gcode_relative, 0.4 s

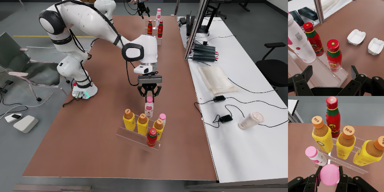R 553 -815 305, 5 -53 -85, -100 -10 0, 39. L 504 373 285, 45 -56 -70, -79 -62 -2, 82. Camera 534 -1246 930, -2 59 -80, 100 4 0

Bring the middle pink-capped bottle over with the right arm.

T1 G91 G1 X0.1 Y-0.2 Z0.7 A0.0 B0.0 C0.0 S0.1
T2 G91 G1 X0.2 Y-0.3 Z0.0 A0.0 B0.0 C0.0 S82.2
